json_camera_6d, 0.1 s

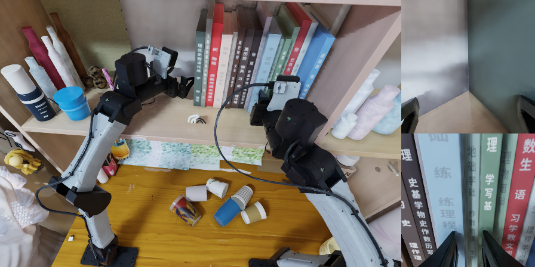R 177 -106 532, 0 -75 66, 100 2 2, 26. L -62 -196 636, 62 -50 60, 78 49 -39, 97. Camera 868, 1 -68 -74
{"right": {"position": [0.177, -0.106, 0.532], "rotation": [0.027, -0.660, -0.751, 1.000, 0.022, 0.017], "gripper": 0.026}, "left": {"position": [-0.062, -0.196, 0.636], "rotation": [0.098, -0.709, -0.699, 0.777, 0.494, -0.391], "gripper": 0.097}}

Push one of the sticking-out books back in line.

{"right": {"position": [0.176, -0.084, 0.526], "rotation": [0.010, -0.681, -0.732, 1.000, -0.007, 0.020], "gripper": 0.026}, "left": {"position": [-0.057, -0.193, 0.635], "rotation": [0.098, -0.708, -0.700, 0.773, 0.497, -0.395], "gripper": 0.098}}
